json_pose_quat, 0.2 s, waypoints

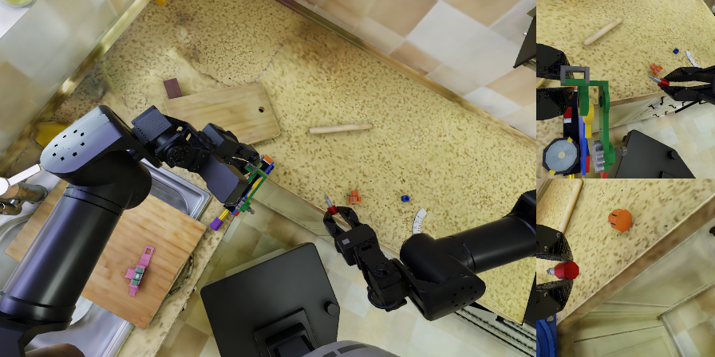R 313 -199 101, 56 -15 -81, -6 97 -23, 22. L 487 -27 199, -19 -59 -78, -47 75 -46, 6. Camera 363 79 799, 13 -20 -97, -36 -92 14
{"right": {"position": [0.313, -0.199, 0.101], "rotation": [0.290, -0.061, 0.950, -0.100], "gripper": 0.022}, "left": {"position": [0.487, -0.027, 0.199], "rotation": [0.165, 0.204, -0.922, 0.286], "gripper": 0.006}}

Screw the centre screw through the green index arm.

{"right": {"position": [0.321, -0.186, 0.105], "rotation": [0.294, -0.088, 0.947, -0.100], "gripper": 0.000}, "left": {"position": [0.489, -0.025, 0.197], "rotation": [0.164, 0.202, -0.924, 0.281], "gripper": 0.000}}
